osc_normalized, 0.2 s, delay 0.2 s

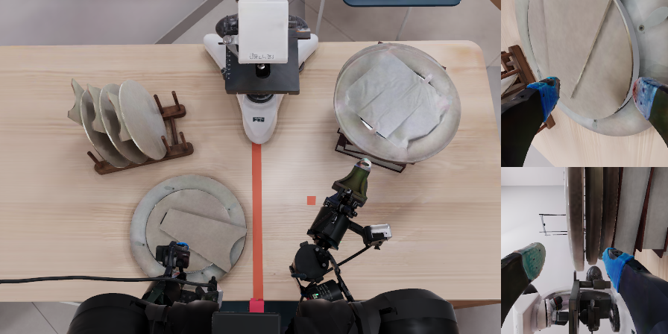R 300 -194 164, 86 -52 1, 1 0 -100, 51. L 158 147 55, 63 -15 -76, -75 16 -65, 62. Camera 7 3 998, 34 1 -94, -2 -100 -1

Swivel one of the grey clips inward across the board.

[0.000, 0.000, 0.000, 0.000, 0.000, 0.000, -0.10, -0.036, 0.015, 0.140, 0.000, 0.000, 0.000, -0.34]
